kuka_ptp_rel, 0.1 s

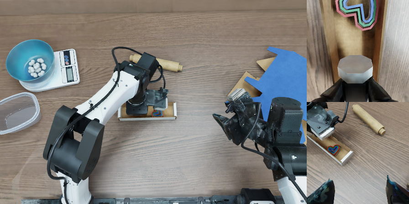R joints 0 48 41 -37 -33 -27, 252 -167 217, 61 53 -58, 65 -76 -2, 49. L joints -28 115 83 -59 0 62, 325 77 62, -1 1 -100, -100 0 1, 20. Camera 26 22 900, 36 0 -93, -2 -100 -1

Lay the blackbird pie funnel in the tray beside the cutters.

R: GRIP(48.9)
L: PTP_REL {A1 -0.22, A2 0.96, A3 -0.57, A4 0.82, A5 0.00, A6 -0.47}
L: GRIP(14.2)
